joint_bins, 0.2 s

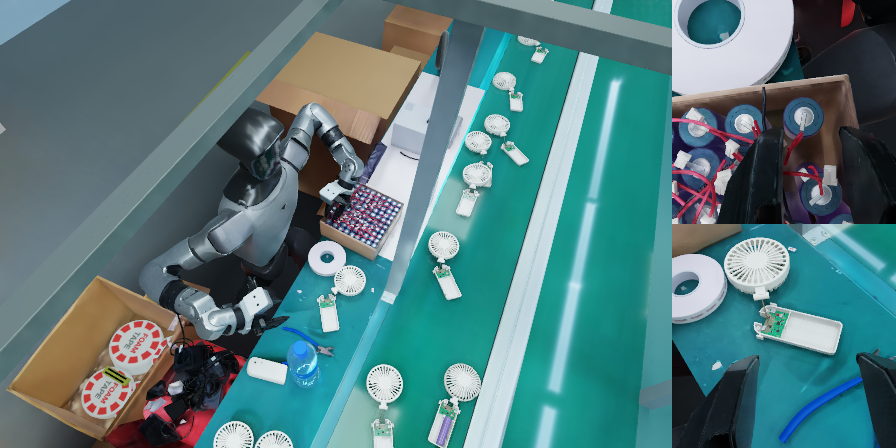R joints 39 -47 -47 -39 42 29 67, 147 -194 187, 47 69 -54, 81 -59 -4, 42. L joints 31 79 4 -27 -12 -11 -64, 93 162 76, -16 -57 -81, -97 26 0, 23. Camera 433 -469 1128, -25 49 -84, 89 45 0

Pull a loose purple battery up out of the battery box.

128 128 128 128 128 128 128 130 124 127 122 127 130 130 129 70
